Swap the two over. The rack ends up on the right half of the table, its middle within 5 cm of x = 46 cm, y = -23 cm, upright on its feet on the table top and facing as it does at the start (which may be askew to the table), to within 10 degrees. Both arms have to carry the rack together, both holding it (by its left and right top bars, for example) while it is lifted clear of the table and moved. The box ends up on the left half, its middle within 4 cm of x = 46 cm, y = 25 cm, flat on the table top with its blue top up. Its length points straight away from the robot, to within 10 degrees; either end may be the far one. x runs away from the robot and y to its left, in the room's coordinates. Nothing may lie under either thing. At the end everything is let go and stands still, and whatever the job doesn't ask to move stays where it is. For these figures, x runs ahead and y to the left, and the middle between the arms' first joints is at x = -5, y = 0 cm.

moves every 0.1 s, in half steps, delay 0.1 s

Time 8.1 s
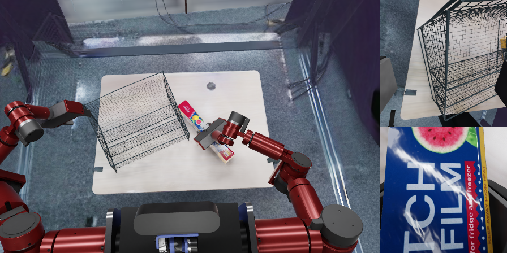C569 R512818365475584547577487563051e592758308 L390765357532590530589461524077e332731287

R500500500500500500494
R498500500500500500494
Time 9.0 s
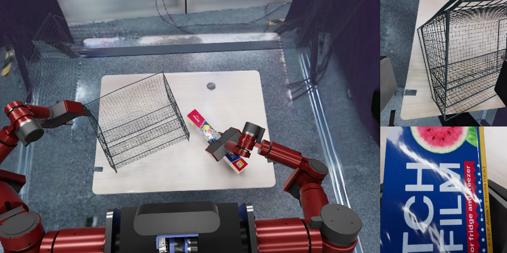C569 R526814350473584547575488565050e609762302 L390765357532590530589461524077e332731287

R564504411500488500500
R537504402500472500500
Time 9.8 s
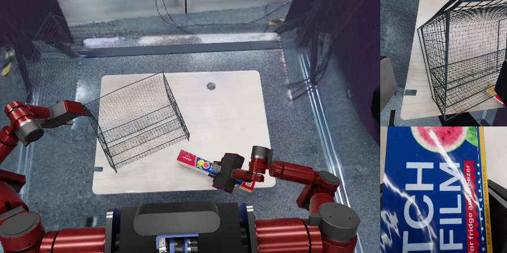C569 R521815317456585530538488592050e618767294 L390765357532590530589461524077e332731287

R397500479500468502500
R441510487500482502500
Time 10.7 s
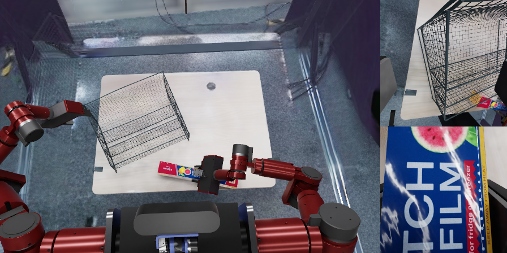C569 R502818313450584520518488598050e604768298 L390765357532590530589461524077e332731287

R498498500500500500529 L500500500500500500477
R500484500500500500515 L500500500500500500491
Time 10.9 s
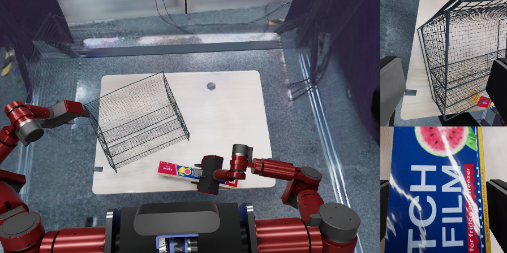C569 R502818313450584520518488598071e603768298 L390765357532590530589461524060e332731287

R500468498
R494430504
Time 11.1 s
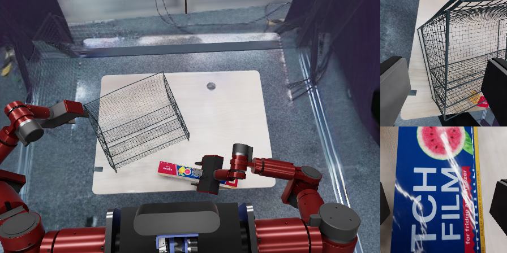C569 R502817313450584520518488598079e603768299 L390765357532590530589461524056e332731287

R490398508
R483384527496514506477
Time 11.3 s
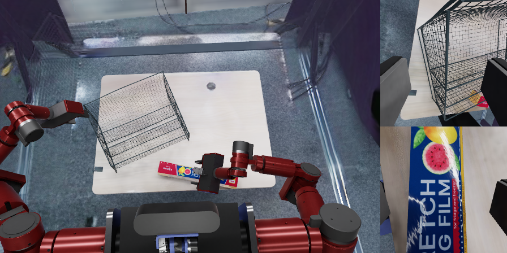C569 R502807313451585519518489598079e601764302 L390765357532590530589461524055e332731287

R476384547491526512476e453478524
R471396567489530515492e451484516 Le492488496
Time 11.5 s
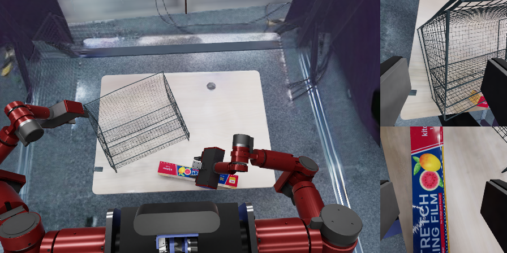C569 R501795317450584521526492596061e597761306 L390765357532590530589461524055e331731287

R466408576485534517500 Le492486496
R468424591485538515500 L498504498
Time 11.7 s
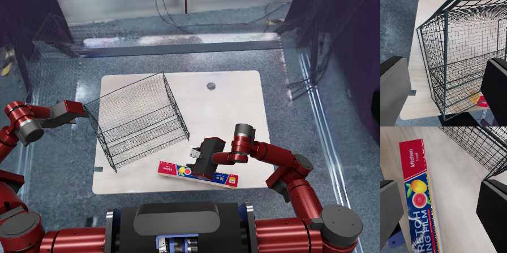C569 R497785325448582523539498592057e592759308 L390765357532590530589461523055e331730287

R467434605485540515500 L504508496
R467454611483540517500e444486505 L510514490498498502500
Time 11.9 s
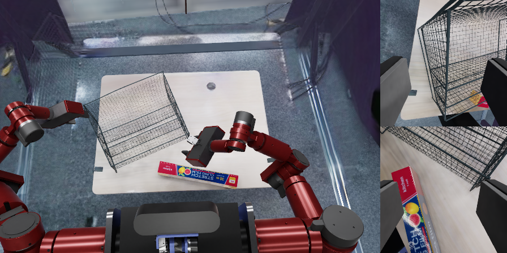C569 R494777335447581526552506585057e588755311 L390766357531590530589461524055e331730287

R467468613483540517500e440490499 L513522487498496504500
R463486608483536515500 L519528483498496506500
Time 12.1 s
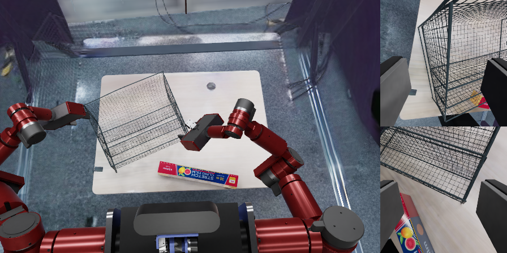C569 R492773345447579530562512578057e584754311 L391767356530590530589462525055e331730287

R468498615485534513500 L521534481496496506500
R477522605487528511500 L521530483496498506500
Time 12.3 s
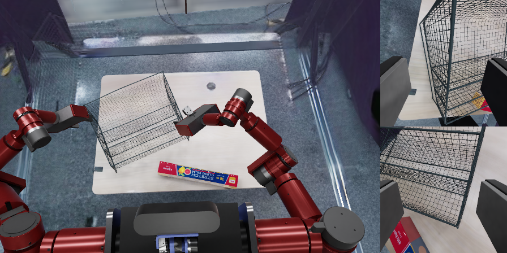C569 R488772358446578532571522567057e578751312 L392770354528591530589464527055e332732287

R481542593490522510500e458484498 L519526483e500494504
R491544556494512504500e470500493 L515518489498500502500e494488500
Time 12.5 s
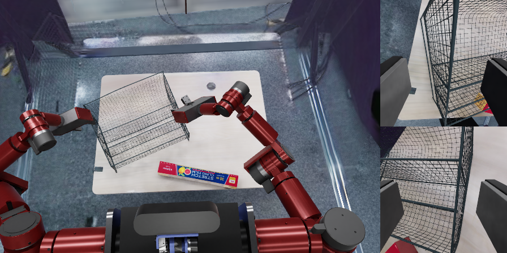C569 R485775373446576535578529556057e574748313 L395773352525592529590467529055e333733288

R495536512 L502512492
R500520504 L502506496
